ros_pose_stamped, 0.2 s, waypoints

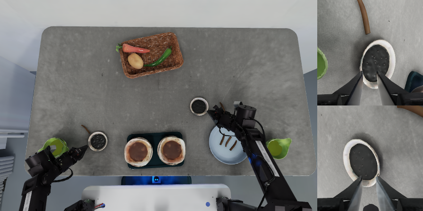R 408 -255 51, 46 44 -77, -56 -54 -63, 18. L 255 315 50, 49 -43 -76, 39 -68 63, 19. Camera 303 -6 853, 18 -1 -98, -1 -100 1
right_pose: {position: {x: 0.4075, y: -0.2550, z: 0.0509}, orientation: {x: -0.867, y: 0.369, z: -0.132, w: 0.309}}
right_gripper: {position: 0.0176}
left_pose: {position: {x: 0.2547, y: 0.3155, z: 0.0503}, orientation: {x: 0.897, y: 0.276, z: 0.180, w: 0.293}}
left_gripper: {position: 0.0185}

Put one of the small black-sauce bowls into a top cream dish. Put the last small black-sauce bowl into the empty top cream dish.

right_pose: {position: {x: 0.4079, y: -0.2541, z: 0.0403}, orientation: {x: -0.867, y: 0.368, z: -0.131, w: 0.308}}
right_gripper: {position: 0.0190}
left_pose: {position: {x: 0.2554, y: 0.3146, z: 0.0402}, orientation: {x: 0.897, y: 0.277, z: 0.181, w: 0.293}}
left_gripper: {position: 0.0193}
